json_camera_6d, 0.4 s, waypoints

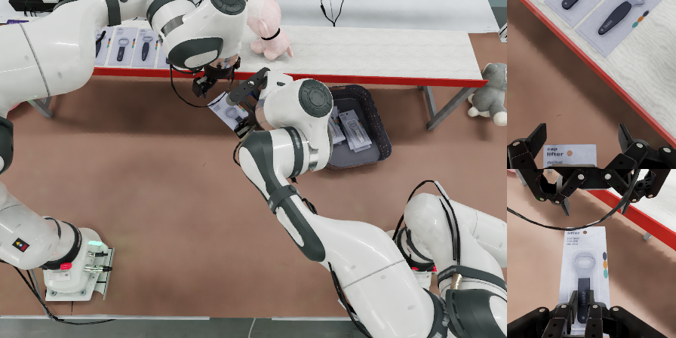R -24 -129 873, -38 -3 92, 72 -63 28, 17. L -111 -239 912, -18 20 96, 73 -63 27, 89. Camera 1075, 2 -40 -92
{"right": {"position": [-0.024, -0.129, 0.873], "rotation": [-0.577, -0.774, -0.260, 0.722, -0.633, 0.279], "gripper": 0.017}, "left": {"position": [-0.111, -0.239, 0.912], "rotation": [-0.657, -0.753, 0.034, 0.732, -0.626, 0.268], "gripper": 0.089}}

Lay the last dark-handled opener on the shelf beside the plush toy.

{"right": {"position": [-0.014, -0.140, 0.863], "rotation": [-0.567, -0.787, -0.244, 0.737, -0.617, 0.276], "gripper": 0.000}, "left": {"position": [-0.107, -0.229, 0.905], "rotation": [-0.660, -0.749, 0.066, 0.731, -0.620, 0.285], "gripper": 0.089}}
